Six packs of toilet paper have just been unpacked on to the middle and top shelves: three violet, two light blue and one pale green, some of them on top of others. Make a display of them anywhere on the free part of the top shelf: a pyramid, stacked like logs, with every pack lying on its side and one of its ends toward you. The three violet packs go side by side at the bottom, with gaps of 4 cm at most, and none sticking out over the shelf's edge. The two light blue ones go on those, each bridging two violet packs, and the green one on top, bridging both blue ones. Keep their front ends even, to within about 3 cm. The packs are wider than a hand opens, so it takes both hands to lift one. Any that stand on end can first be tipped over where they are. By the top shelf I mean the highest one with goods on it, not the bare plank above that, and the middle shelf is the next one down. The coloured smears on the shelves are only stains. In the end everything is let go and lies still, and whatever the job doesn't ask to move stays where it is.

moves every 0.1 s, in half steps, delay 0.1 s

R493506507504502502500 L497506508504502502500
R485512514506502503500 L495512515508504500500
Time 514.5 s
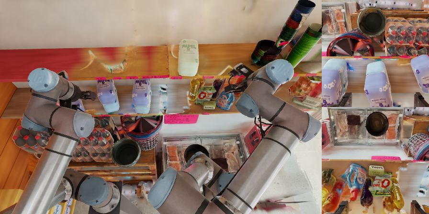C557 R583668384497588547400499496087 L402672379499590544400500498087

R477518519510504505500 L492518524513506502500
R471522525510504505500 L491520528514506500500
R469524526513506505500 L491522531516508502500
R468524527513506505500 L491522531516508502500
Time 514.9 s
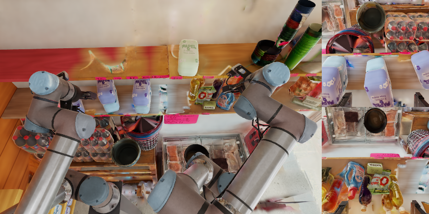C557 R580670386497586550400498497087 L401674381499588548400499500087

R465522524511508506500 L495520530516510502492
R463520521508510509500 L502520528517512503492
R460520521508510512500 L506518527515514505492
R458518520507512513500 L509518524515516505490
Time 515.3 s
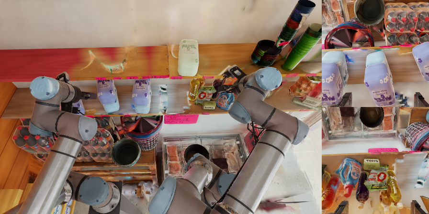C557 R576673390496584554400495501087 L400677385501584555400498505085

R458518520507512513500 L511516523515516505495
R460516519505512511500 L512514522514516506500
R458516517505512511493 L513514520514516506493
R458516517504512513493 L516514520515516508494
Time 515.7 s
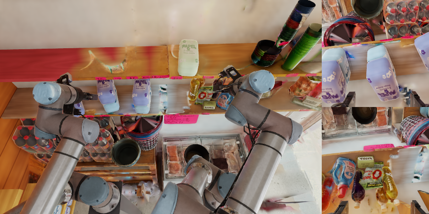C557 R571675392494582557401489505087 L402679388503580560401495511078

R457518516504514513493 L518512519515518508494
R457516516504514516490 L519512520515518508493
R456516514504514516500 L519512520514520509500
R464514512504512513500 L515510516511516506500
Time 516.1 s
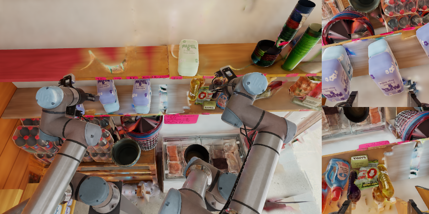C557 R565677394493581559402484511080 L404680391505576564402491518072

R464514512504512513500 L517510515510516507494
R464514512502512514500 L519512515511516509494
R460514513502514514500 L522512515511518509494
R457514513501514516500 L524512516512518510490
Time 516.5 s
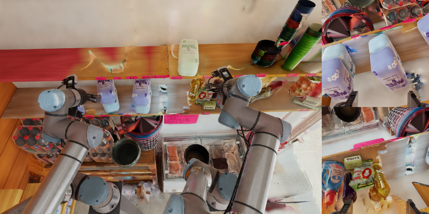C557 R562679395491580560403479515077 L406681392507574567404487523071

R456514514502514517500 L524512516512520510500
R466512510501512513500 L518510513511516509500
R464512512502512514500 L518510513511516509492
R463512510502512514500 L521510513511516509494
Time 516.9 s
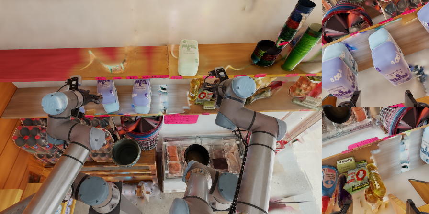C557 R556680397490578561406472520077 L408682394509570571407482530062

R460512513502512514500 L522512515510518510500
R457512513502514517500 L524512516511518512500
R454514513502514517500 L525512515511520512500
R466510510502512514500 L521510513510516510500
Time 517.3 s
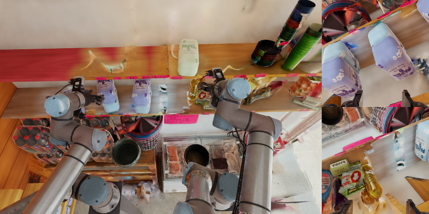C557 R551682398488577563410465525077 L411684396511567573410476536059

R464512509502512514492 L521510513510516510494
R463512510502512514492 L522510512510516510494
R460512510502512517492 L524512513510516510494
R457512513502514517490 L525512515511518512490
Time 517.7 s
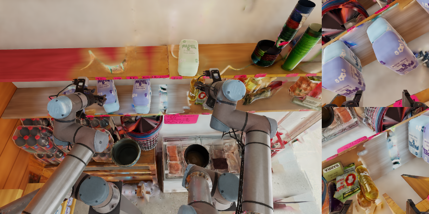C557 R547683399486576564413460529072 L413685397514565575414471541056

R456512511502514517500 L525512515511518512500
R454514513502514517500 L528512515512520513493
R454514513504514519500 L528512515511520514493
R454514513502514520500 L528512515511520514494
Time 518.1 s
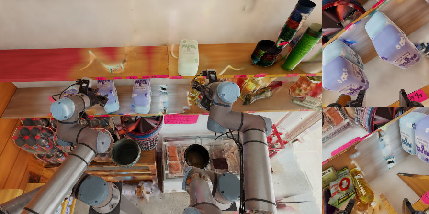C557 R542684401485574565418454533068 L416686399516562577418465545050

R454514513502514520500 L528512515511520514500
R454514513502514520500 L528512515511518514500
R463510510502512514500 L521510511508514512500
R463510510502512514495 L521510511508514512493
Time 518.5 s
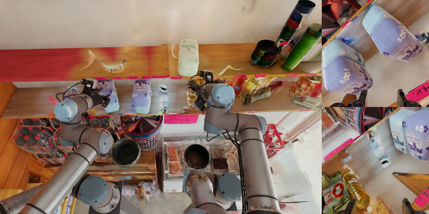C557 R536686402482572567425446538067 L420687401519559578425457550045

R463510510502512514495 L521510511508514512493
R459512511502512517495 L524510513509516513493
R456512511504512519490 L525512515511518514490
R454514513502514520500 L528512515511518514500
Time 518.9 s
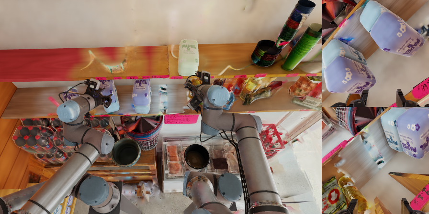C557 R532687403482570569429442540063 L422688402520558579429453553040

R464510509502510514500 L522510512508514512500
R464510509502510514500 L522510512508514512493
R463510510504510516500 L522510512508514514494
R460512510502512517500 L522512512508516514500
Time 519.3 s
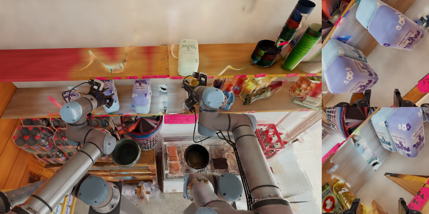C557 R527688404480568570435437543057 L425689403522556580436447555035

R457514513504512519500 L525512512509516516500
R454514513502514520500 L525512515509516516500
R466510510504510516500 L521510511508514512500
R466510510504510516500 L519510512509514513493
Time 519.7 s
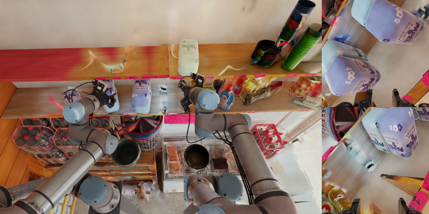C557 R521690406478565573444431545057 L428690405525554581444440557031

R464510512504510516500 L521512511509514513493
R461512511502512517500 L524512513509514516493
R457514513504512519500 L525514515509514516490
R454514513504512519500 L525514515509514516500
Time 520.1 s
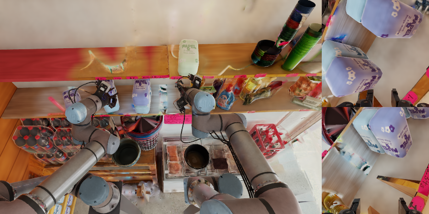C557 R518691407477563574449427546057 L430691406526552581450436558026

R463512510504510516500 L519512512508512514500
R461512511504510516495 L519512512508512514493
R461512511504510516495 L521512513508512514494
R460512513504512519495 L522512515509514516500
